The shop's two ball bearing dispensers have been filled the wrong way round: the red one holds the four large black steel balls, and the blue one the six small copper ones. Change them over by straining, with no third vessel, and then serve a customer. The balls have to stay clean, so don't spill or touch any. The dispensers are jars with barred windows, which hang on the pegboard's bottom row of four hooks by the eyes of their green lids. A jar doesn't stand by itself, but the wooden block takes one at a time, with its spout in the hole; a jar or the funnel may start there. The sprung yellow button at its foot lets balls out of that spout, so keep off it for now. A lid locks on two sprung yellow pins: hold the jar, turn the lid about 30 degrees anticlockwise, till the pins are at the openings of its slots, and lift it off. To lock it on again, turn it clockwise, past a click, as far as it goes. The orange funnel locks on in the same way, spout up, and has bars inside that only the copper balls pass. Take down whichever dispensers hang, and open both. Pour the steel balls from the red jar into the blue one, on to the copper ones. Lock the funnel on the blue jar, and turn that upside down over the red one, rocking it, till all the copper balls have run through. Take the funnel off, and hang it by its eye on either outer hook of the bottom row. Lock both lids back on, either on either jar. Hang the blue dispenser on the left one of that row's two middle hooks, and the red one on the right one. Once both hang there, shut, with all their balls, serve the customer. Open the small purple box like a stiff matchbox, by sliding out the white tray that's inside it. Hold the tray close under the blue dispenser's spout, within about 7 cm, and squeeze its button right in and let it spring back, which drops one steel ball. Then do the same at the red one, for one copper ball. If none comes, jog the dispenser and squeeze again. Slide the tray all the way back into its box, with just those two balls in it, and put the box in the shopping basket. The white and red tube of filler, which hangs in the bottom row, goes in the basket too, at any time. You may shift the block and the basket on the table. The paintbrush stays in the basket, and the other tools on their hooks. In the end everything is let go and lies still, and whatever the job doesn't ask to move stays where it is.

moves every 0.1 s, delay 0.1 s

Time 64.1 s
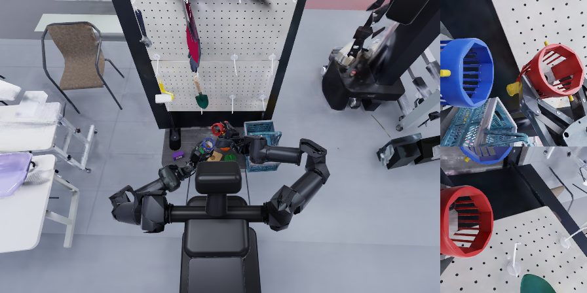C563 R498786426446535577525420554062e601738351 L482810412551519584580526445062e390774313

R501495507504497494490
R501498505502498496490
R502499503
R502501501
R502501501
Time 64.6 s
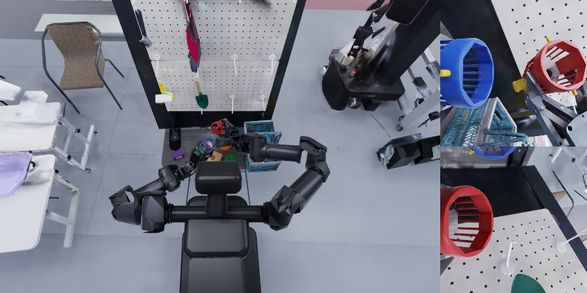C563 R498784428445535576518416552062e600735353 L482810412551518584580526445062e390774313

R502501501
R502501501
R502501501
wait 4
R497502498501499498490
R494504495503498496490
R488509490506496491490
